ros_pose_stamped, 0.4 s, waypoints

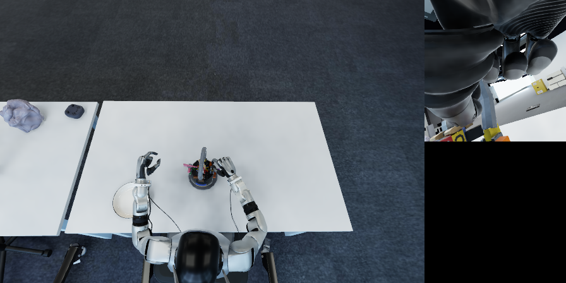R 385 -14 166, 7 93 -35, 72 20 66, 5, tips -42 83 124, -38 102 124, -32 75 77, -47 78 73, -57 81 60. L 352 220 277, 59 -81 2, 68 51 52, 20, tips 14 80 130, 12 113 129, 14 81 76, 29 84 75, 42 84 66. Camera -6 -28 1121, 48 2 -88, 8 -100 2
right_pose: {position: {x: 0.3846, y: -0.0139, z: 0.1657}, orientation: {x: -0.341, y: -0.748, z: -0.534, w: 0.199}}
right_gripper: {position: 0.0053}
right_thumb: {thumb_x: -0.0417, thumb_y: 0.0830, thumb_z: 0.1240}
right_index: {index_x: -0.0384, index_y: 0.1018, index_z: 0.1244}
right_middle: {middle_x: -0.0325, middle_y: 0.0754, middle_z: 0.0773}
right_ring: {ring_x: -0.0471, ring_y: 0.0778, ring_z: 0.0729}
right_little: {little_x: -0.0570, little_y: 0.0807, little_z: 0.0599}
left_pose: {position: {x: 0.3516, y: 0.2199, z: 0.2775}, orientation: {x: 0.474, y: 0.517, z: -0.138, w: 0.700}}
left_gripper: {position: 0.0196}
left_thumb: {thumb_x: 0.0141, thumb_y: 0.0801, thumb_z: 0.1300}
left_index: {index_x: 0.0117, index_y: 0.1129, index_z: 0.1291}
left_middle: {middle_x: 0.0139, middle_y: 0.0813, middle_z: 0.0764}
left_ring: {ring_x: 0.0291, ring_y: 0.0838, ring_z: 0.0747}
left_little: {little_x: 0.0424, little_y: 0.0844, little_z: 0.0662}

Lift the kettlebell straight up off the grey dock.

right_pose: {position: {x: 0.3850, y: -0.0331, z: 0.1919}, orientation: {x: -0.239, y: -0.882, z: -0.393, w: 0.105}}
right_gripper: {position: 0.0183}
right_thumb: {thumb_x: -0.0412, thumb_y: 0.0801, thumb_z: 0.1259}
right_index: {index_x: -0.0385, index_y: 0.1061, index_z: 0.1264}
right_middle: {middle_x: -0.0325, middle_y: 0.0754, middle_z: 0.0774}
left_pose: {position: {x: 0.3516, y: 0.2200, z: 0.2775}, orientation: {x: 0.474, y: 0.517, z: -0.138, w: 0.699}}
left_gripper: {position: 0.0237}
left_thumb: {thumb_x: 0.0142, thumb_y: 0.0803, thumb_z: 0.1299}
left_index: {index_x: 0.0118, index_y: 0.1123, index_z: 0.1289}
